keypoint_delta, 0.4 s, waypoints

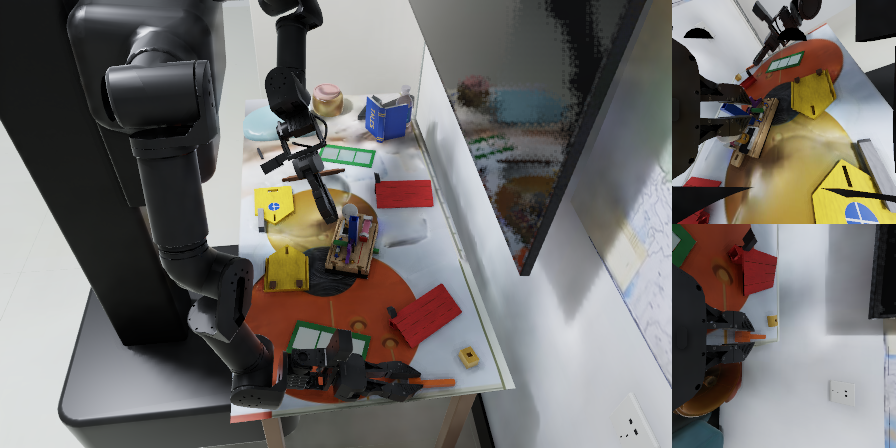R 165 1012 526, 95 29 7, 8 0 -100, 22. L -13 930 941, 39 75 -53, 18 50 85, 21. Camera 1032, 0 71 70, 100 0 0

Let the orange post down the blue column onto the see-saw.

R502498495501500480498501523 L500499501501503503499498496
